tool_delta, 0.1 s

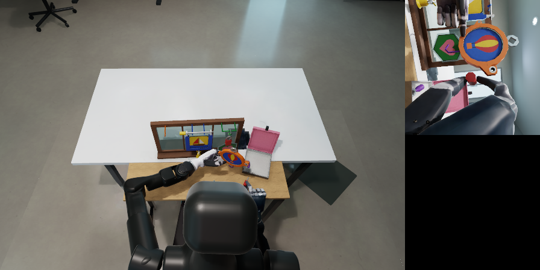R 207 1009 424, -27 -6 96, 9 -100 -3, 12, tips 1 93 166, 1 130 179, -12 97 120, -32 101 120, -51 103 118. L 129 1021 539, 92 -2 -38, 38 8 92, 12, tips -13 114 154, -13 154 160, 5 116 106, 20 117 104, 41 119 104. Camera 1200, 1 83 56, 100 -1 0

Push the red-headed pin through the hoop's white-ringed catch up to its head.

R516515502484502515488 L500500500500500500488t500500500i500500500m500500500
